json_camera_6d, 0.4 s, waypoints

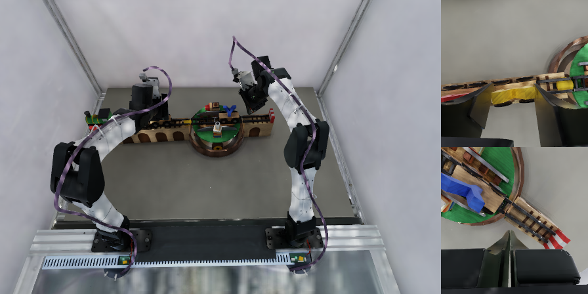R 117 -148 967, -34 16 93, 75 -56 36, 0. L -253 -144 965, 5 -37 93, 100 3 -4, 60. Camera 902, 2 -54 -84
{"right": {"position": [0.117, -0.148, 0.967], "rotation": [-0.572, -0.817, -0.070, 0.748, -0.555, 0.363], "gripper": 0.000}, "left": {"position": [-0.253, -0.144, 0.965], "rotation": [0.016, -0.927, -0.375, 0.999, 0.032, -0.036], "gripper": 0.060}}

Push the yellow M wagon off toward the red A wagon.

{"right": {"position": [0.117, -0.148, 0.967], "rotation": [-0.571, -0.818, -0.071, 0.749, -0.554, 0.363], "gripper": 0.000}, "left": {"position": [-0.302, -0.141, 0.962], "rotation": [0.003, -0.929, -0.371, 1.000, 0.002, 0.003], "gripper": 0.060}}
